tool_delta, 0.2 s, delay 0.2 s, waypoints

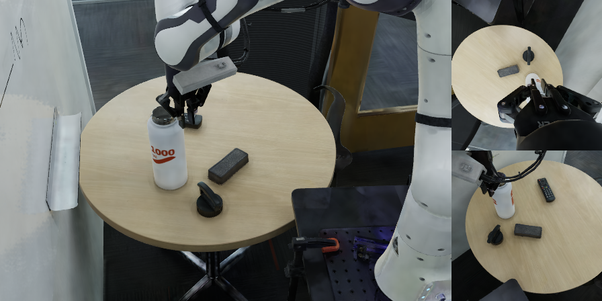R -99 757 952, 1 100 -3, -82 -1 -57, 21. Camera 1010, -1 67 75, 100 1 0

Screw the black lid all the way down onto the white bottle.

R565485603502497501501
